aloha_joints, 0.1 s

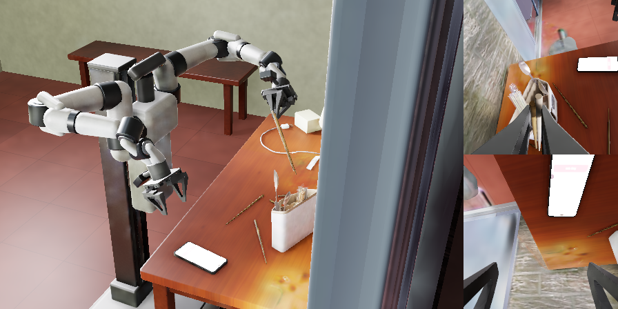R joints -104 107 -87 -124 -51 -57 -37, 319 -334 208, 42 -7 -91, 18 98 0, 80. L joints -87 66 -62 -109 62 4 -50, 486 30 366, 21 -87 -45, -94 -5 -35, 10. Torso joints 480. Base. Camera 1041 -1510 1133, -36 79 -49, 91 42 0
[-1.515, 1.158, -1.079, -1.905, 1.079, 0.077, -0.870, 0.11, -1.817, 1.859, -1.511, -2.165, -0.885, -0.998, -0.652, 0.89, 0.480, 0.000, 0.000, 0.000]

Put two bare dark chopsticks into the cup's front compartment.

[-1.516, 1.039, -1.062, -1.856, 1.196, 0.187, -0.725, 0.00, -1.817, 1.859, -1.511, -2.165, -0.885, -0.998, -0.652, 0.89, 0.480, 0.000, 0.000, 0.000]
